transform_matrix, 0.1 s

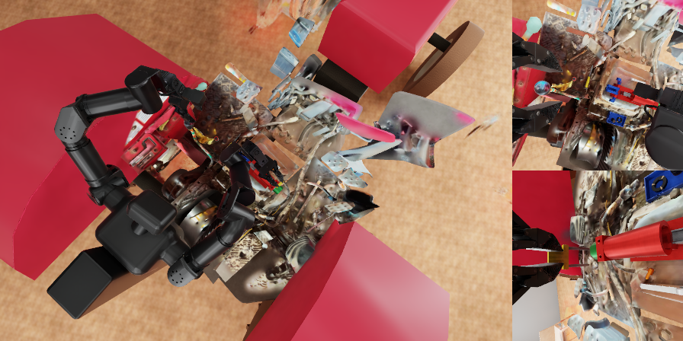R 501 -279 306, -4 -73 -68, 99 -11 6, 20. L 467 173 488, 4 -25 -97, -96 -28 3, 52. Camera 324 -289 1586, 12 10 -99, 66 -76 0
right matrix: 0.119 0.992 -0.040 0.501 0.677 -0.110 -0.728 -0.279 -0.726 0.060 -0.685 0.306; gripper: 0.020
left matrix: 0.275 -0.961 0.039 0.467 -0.928 -0.276 -0.250 0.173 0.251 0.033 -0.967 0.488; gripper: 0.052

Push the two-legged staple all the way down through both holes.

right matrix: 0.083 0.996 -0.043 0.496 0.664 -0.087 -0.743 -0.271 -0.743 0.033 -0.668 0.302; gripper: 0.008
left gripper: 0.053
